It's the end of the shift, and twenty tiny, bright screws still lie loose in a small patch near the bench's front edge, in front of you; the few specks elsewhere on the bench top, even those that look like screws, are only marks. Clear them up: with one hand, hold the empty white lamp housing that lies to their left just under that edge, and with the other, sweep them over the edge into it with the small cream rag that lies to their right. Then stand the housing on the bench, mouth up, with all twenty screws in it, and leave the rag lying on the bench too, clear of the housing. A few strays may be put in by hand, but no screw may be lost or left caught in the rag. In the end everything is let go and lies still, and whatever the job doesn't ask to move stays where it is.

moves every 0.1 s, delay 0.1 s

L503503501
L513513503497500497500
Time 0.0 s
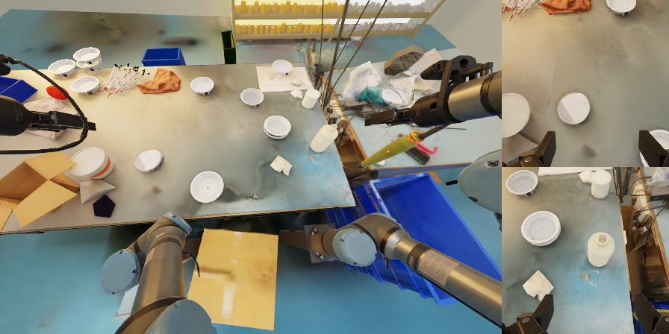C566 R610585331498588548600499506087 L386585316496587549600500508088

L527527506494501494500
L542541507491501492500
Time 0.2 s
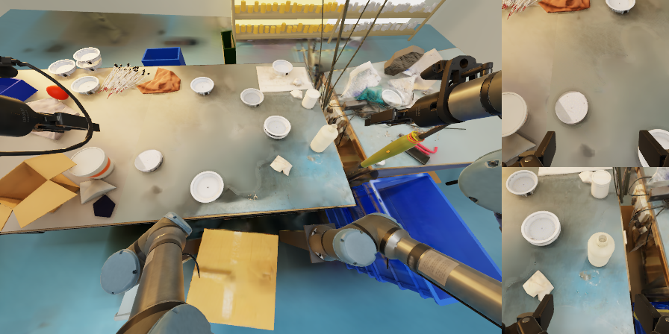C566 R610585331498588548600499506087 L390589316499589546600497508088

L555553506488501492500
L566561501486501492500
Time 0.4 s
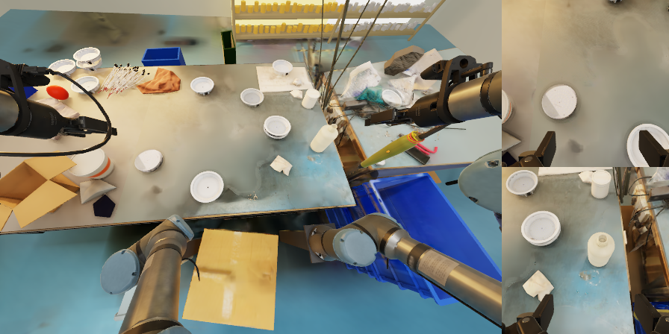C566 R610585331498588548600499506087 L399598317504592540599492508088

L573566494484501494500
L577569484483501496500
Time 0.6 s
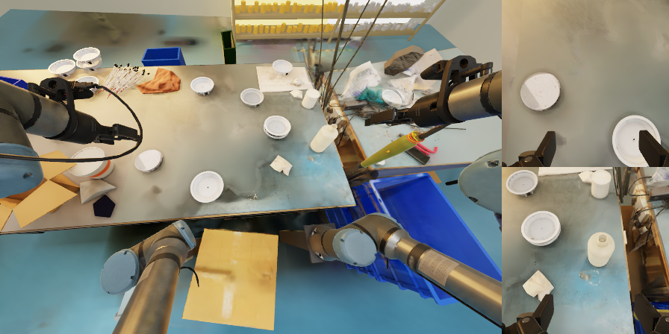C566 R610585331498588548600499506087 L412610317508595531599489508088

L577569475482501499500
L572567467483501502500
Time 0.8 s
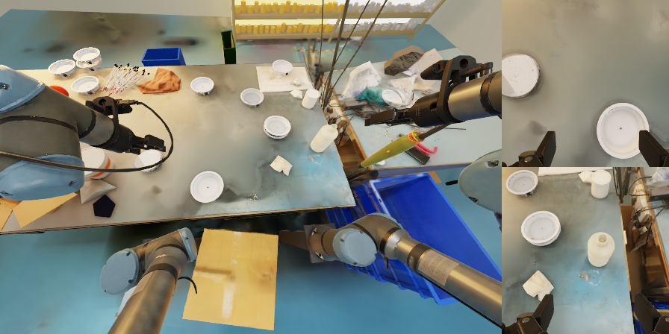C566 R610585331498588548600499506087 L426622313510598520599488509088

L564561461485501505500
L554553459488502506500
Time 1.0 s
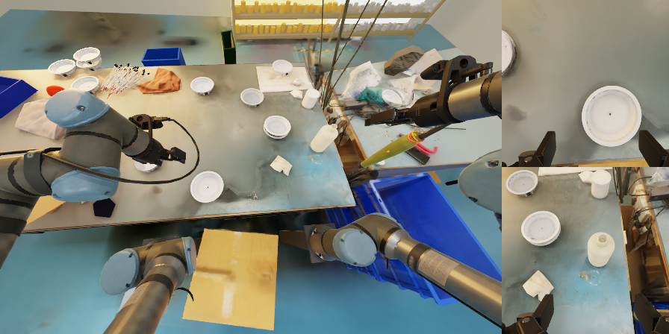C566 R610585331498588548600499506087 L438634306507599510599492509088

L543544462490502506500
L530533469493501505500
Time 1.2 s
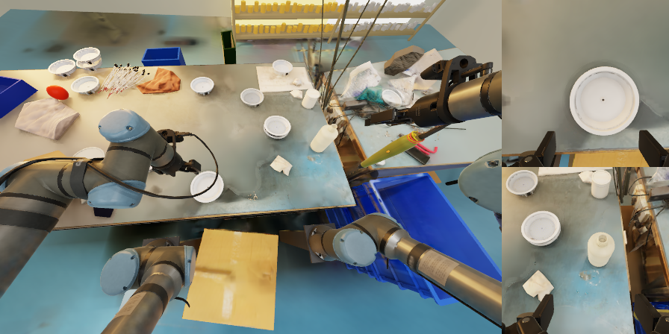C566 R610585331498588548600499506087 L446642298503600504600496508088

L518521480496500504500
L507509491
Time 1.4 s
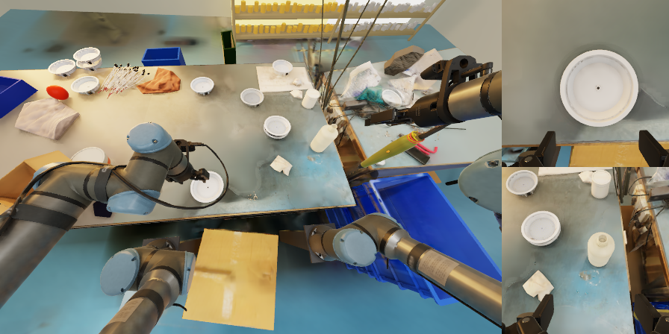C566 R610585331498588548600499506087 L451647294500600500600500508088

L502503498
hold
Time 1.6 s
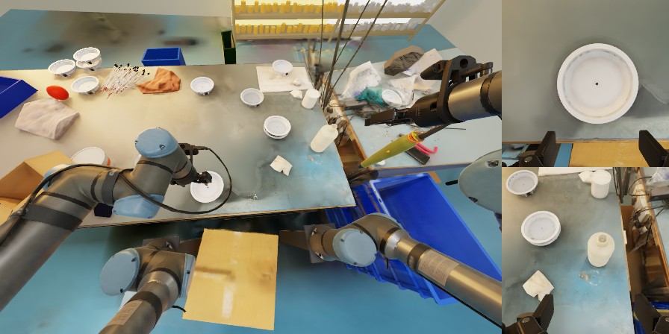C566 R610585331498588548600499506087 L451647293500600500600500508088

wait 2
L501501502499500501500
L504504505497498503500
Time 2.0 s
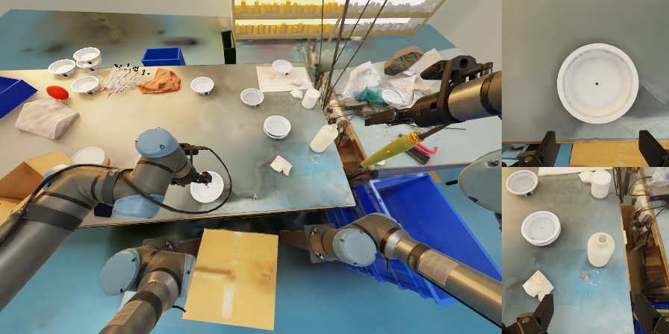C566 R610585331498588548600499506087 L451647293500600500600500508088

L509509511494496507500
L514515516493494512500
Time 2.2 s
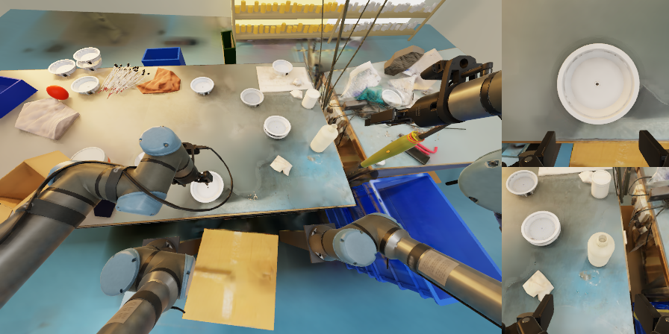C566 R610585331498588548600499506087 L452649295497600497599504510088

L520522520492494516500
L527528521493493519500
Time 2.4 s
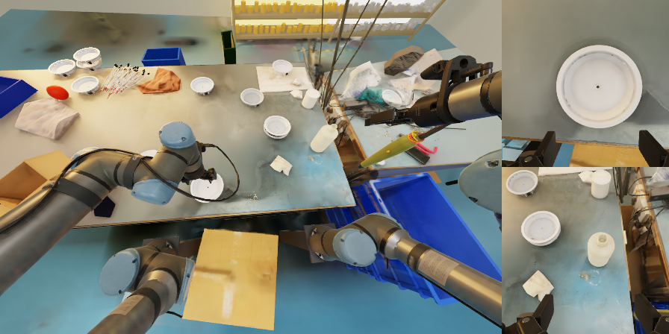C566 R610585331498588548600499506087 L455652298487599492598514514088

L532534521495494520500
L536539519498495521500
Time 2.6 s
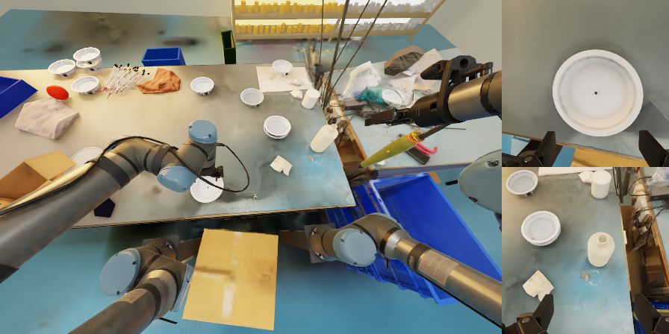C566 R610585331498588548600499506087 L461658302475596487595527517088

L536541516500496520500
L534539512501497518500
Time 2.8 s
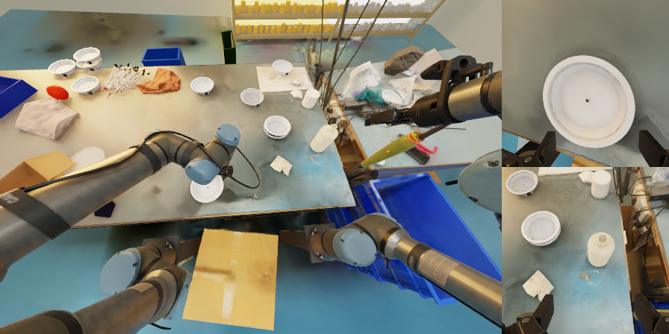C566 R610585331498588548600499506087 L467665305463592486590539519088

L527533508502498514500
L518522504502500509500
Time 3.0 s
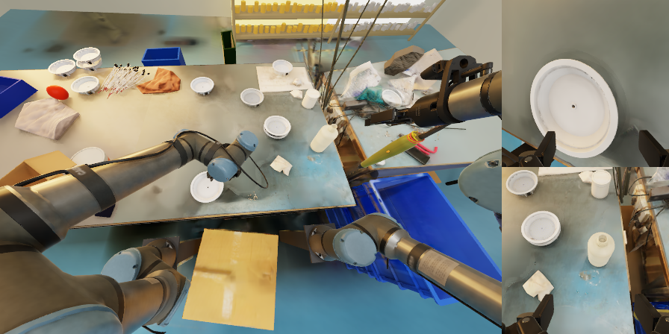C566 R610585331498588548600499506087 L473672307455588486586547521088

L508510502501500504500
L503502501
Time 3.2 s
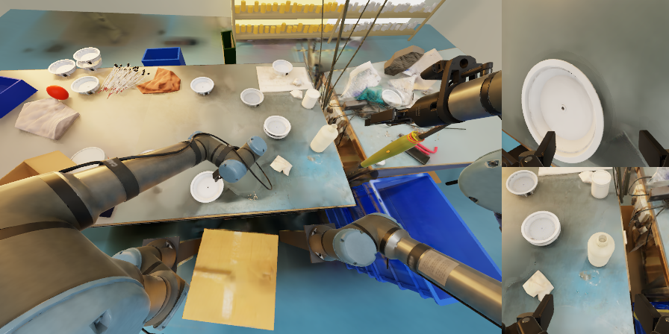C566 R610585331498588548600499506087 L475674307452587487584550521088

hold
hold
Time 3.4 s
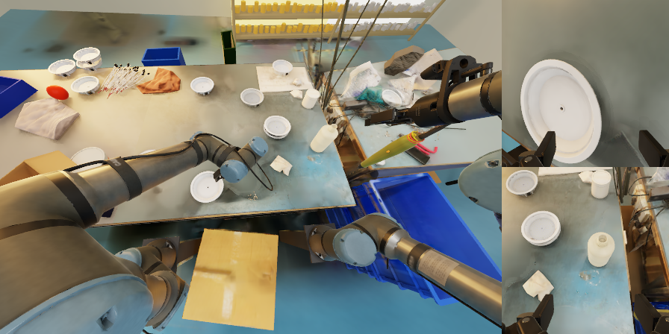C566 R610585331498588548600499506087 L475674307452587487584550521088

hold
L498504500500500500460
L496509500500500500460
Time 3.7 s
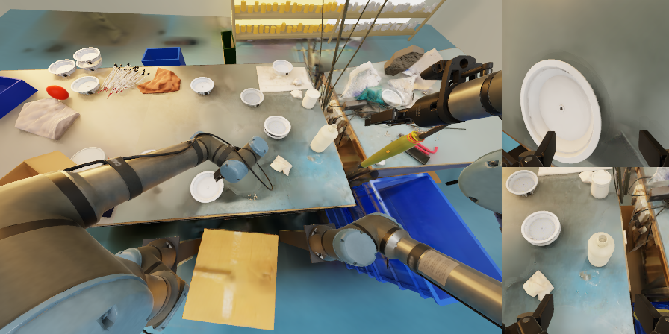C566 R610585331498588548600499506087 L475674307452587487584550521086

L493513499500500500460
L492514498500500500462
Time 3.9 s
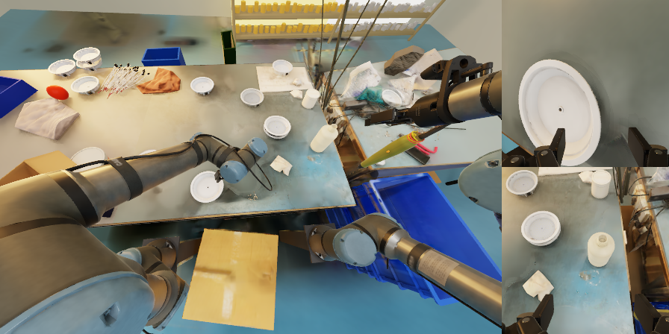C566 R610585331498588548600499506087 L474677307452587487584550521055

L492513498500500500478
L493513498500500500488
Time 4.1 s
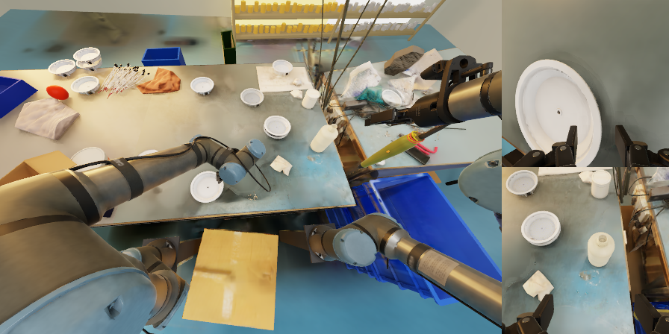C566 R610585331498588548600499506087 L473679307452587487584550522032

L494510499
L494509499
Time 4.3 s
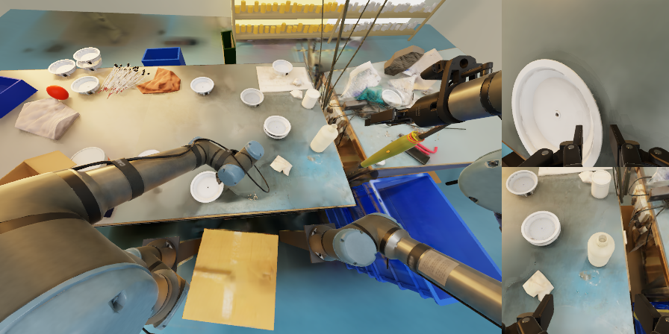C566 R610585331498588548600499506087 L472681306452587487584550522032

L496506499500500501494
L496505499500500501494
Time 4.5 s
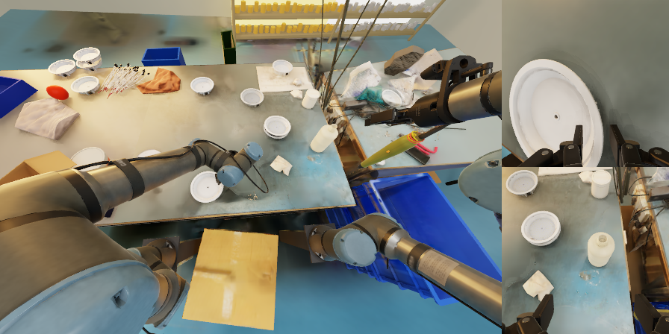C566 R610585331498588548600499506087 L471682306452587487584550522032

L498503499500500500469
L499502500500500500474
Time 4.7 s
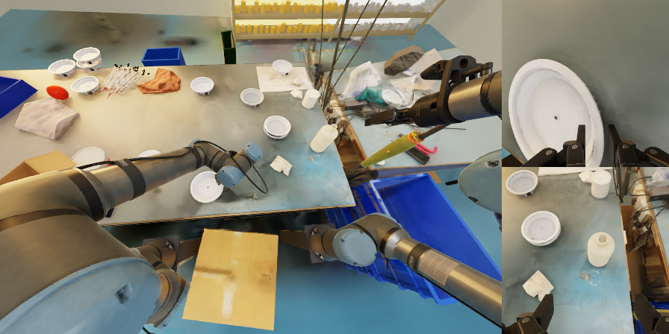C566 R610585331498588548600499506087 L470683306451586487584550522025

L500500500500500500476
L500499500500500500491
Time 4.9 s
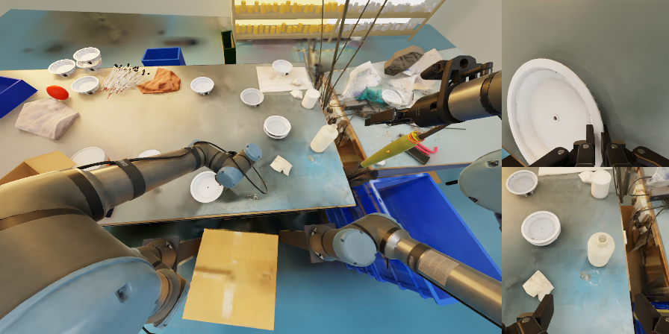C566 R610585331498588548600499506087 L470683306451586487584550522010

L500500500500500500491
L500500500500500500492
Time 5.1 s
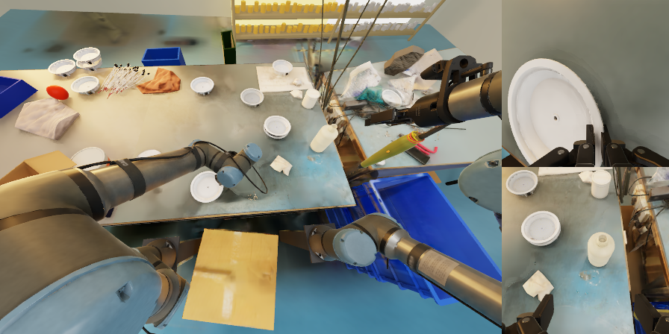C566 R610585331498588548600499506087 L470683306451586487584550522009

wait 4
L500491500
L500483500
L500471501
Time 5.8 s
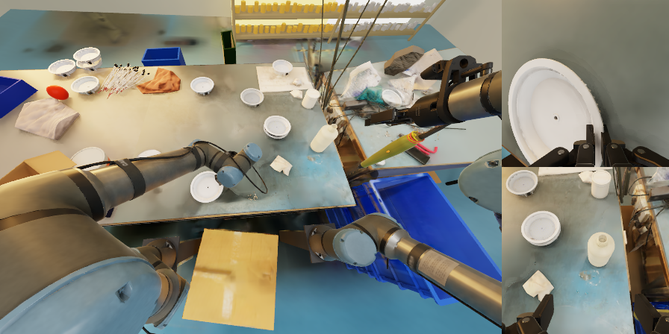C566 R610585331498588548600499506087 L470681306451586487584551521009

L500465501
L500466501
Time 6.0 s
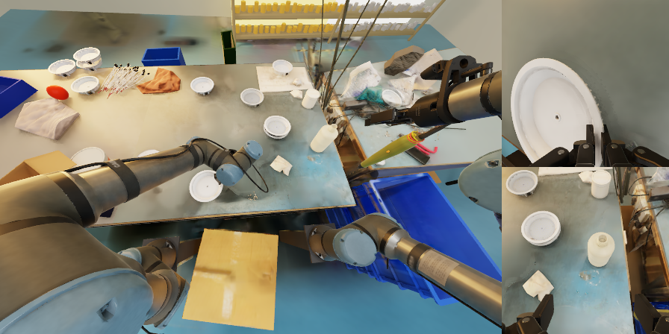C566 R610585331498588548600499506087 L470675306451586487584551521009

L500471501
L500484501
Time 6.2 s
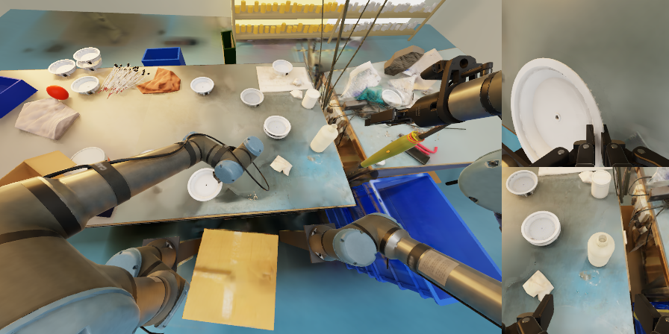C566 R610585331498588548600499506087 L470670306451586487584551521009

L500492501
hold
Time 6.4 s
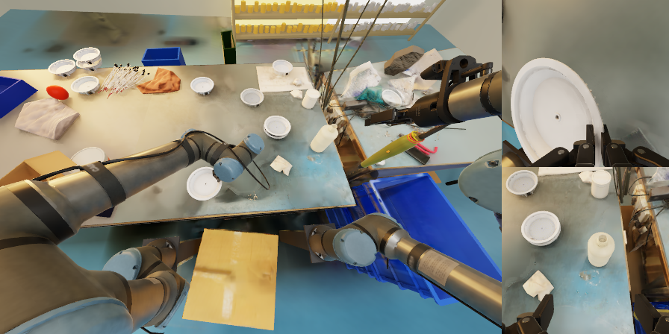C566 R610585331498588548600499506087 L470668306451586487584550522009

hold
L504499498500503499492
L516500490500509498492
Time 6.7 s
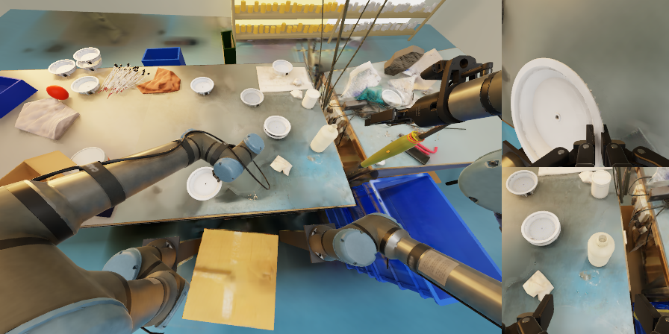C566 R610585331498588548600499506087 L470668306451587487584550521009

L533502477499519497492
L550504462499529496492
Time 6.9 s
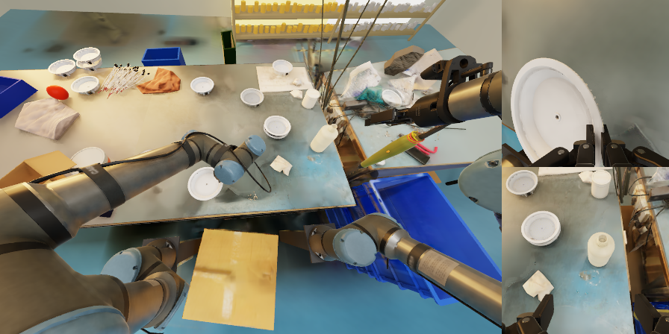C566 R610585331498588548600499506087 L475668303452587492586549513009

L560504448499538495492
L566504434498545494492
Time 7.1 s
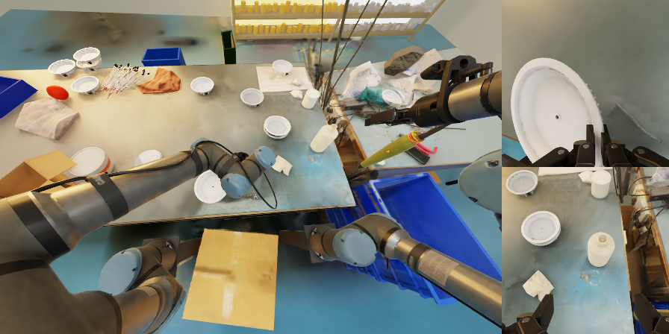C566 R610585331498588548600499506087 L486669295454589502589546493009

L566504422498550494492
L563504412498552495492
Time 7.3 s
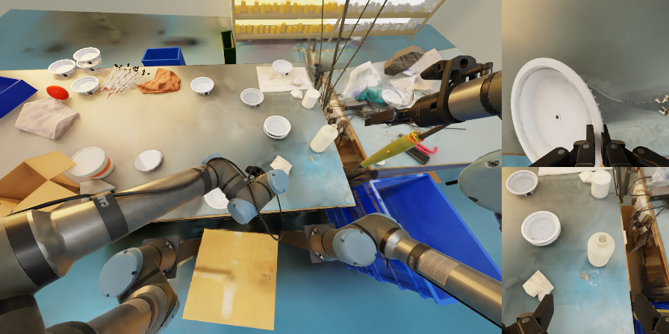C566 R610585331498588548600499506087 L498670281460591513584542466009

L555502404498553496492
L545501401498552497492
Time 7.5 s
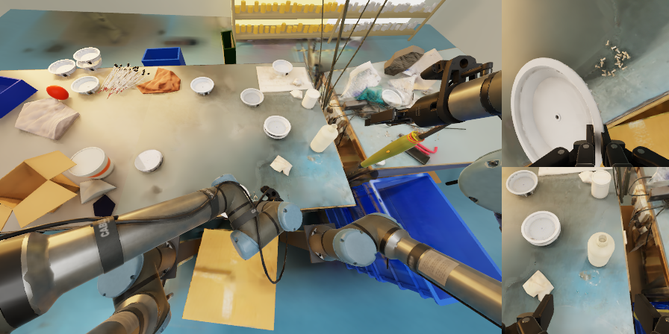C566 R610585331498588548600499506087 L508671265469592524569540440009

L534500403499549497492
L523500411500544498492
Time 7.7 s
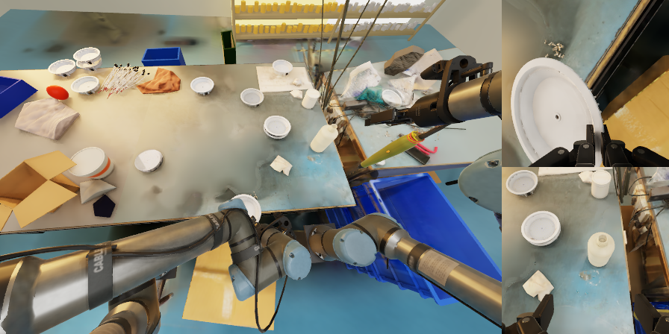C566 R610585331498588548600499506087 L515671247480593532548538421009

L515499423500537498492
L507499440500529499492
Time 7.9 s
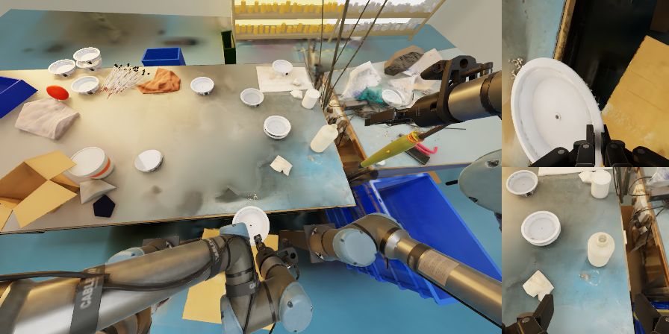C566 R610585331498588548600499506087 L518671232489593536527537411009

L503499462500518499492
L501500483500508500492
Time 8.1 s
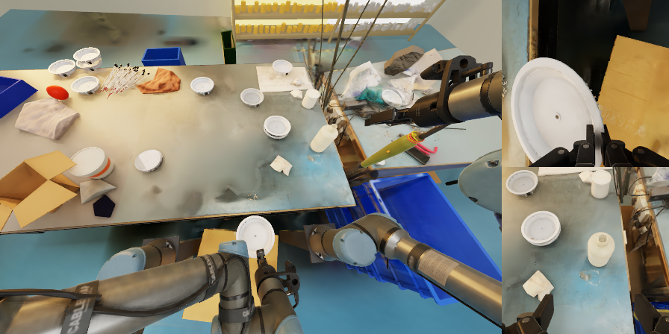C566 R610585331498588548600499506087 L519670224495593537514537408009

L500500496
hold
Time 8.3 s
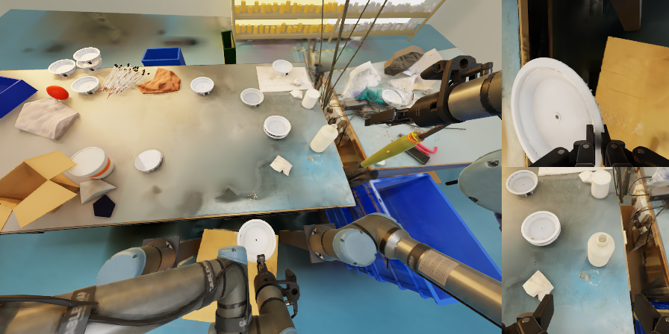C566 R610585331498588548600499506087 L519670223496593537513537408009

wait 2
R493510506498497499500
R476537520494489496500
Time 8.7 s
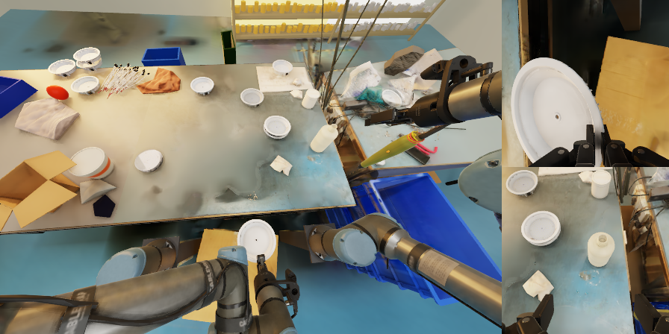C566 R610586331498588548600499506087 L519670223496593537513537408009

R452578534489477492500
R432618537484466488500
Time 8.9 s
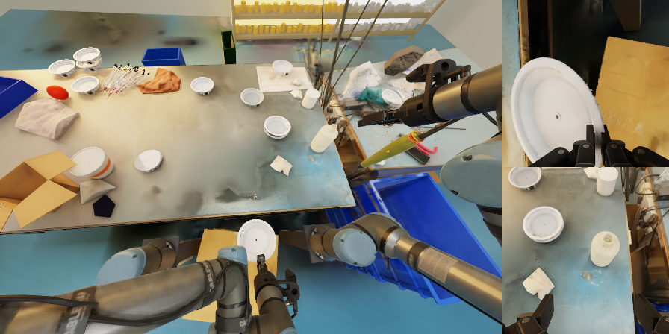C566 R603597337496591542598496518087 L519670223496593537513537408009

R451587522488475492500
R450600510487472491500
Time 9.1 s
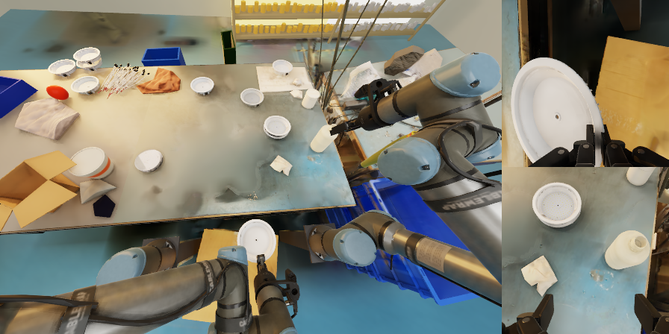C566 R590619342495595531591492540087 L519670223495593537513537408009

R449616495485468491500
R455606494486471491500
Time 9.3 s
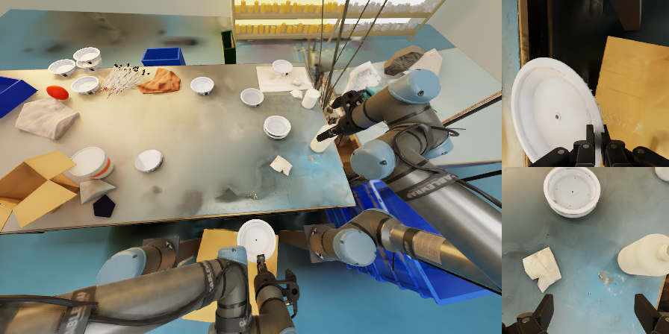C566 R582637343495597523583491555087 L519670223495593537513537408009

R465598480486472493500
R473592471487472494500
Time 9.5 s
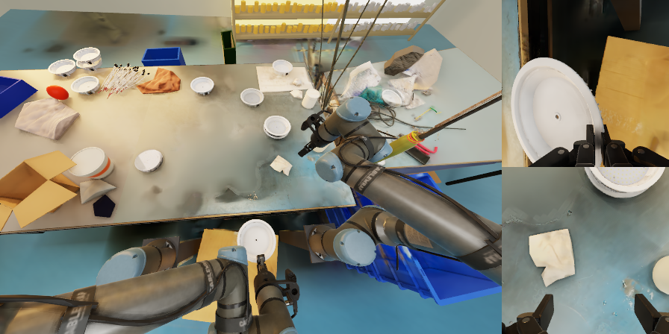C566 R577650341496599516574492567087 L519670223495593537513537408009

R473610459484468493500
R487568469490480496500
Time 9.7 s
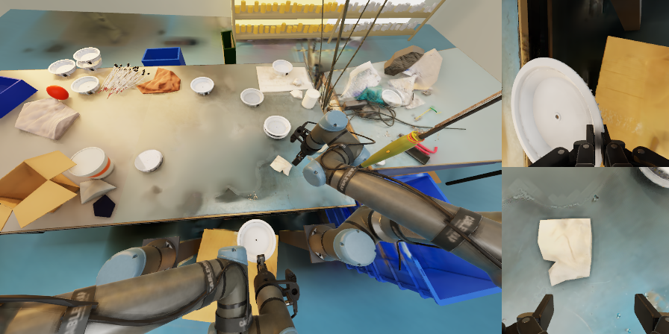C566 R570673333499600504557497582087 L519670223495593537513537408009

R496530484495491498500
R499507496499497500500
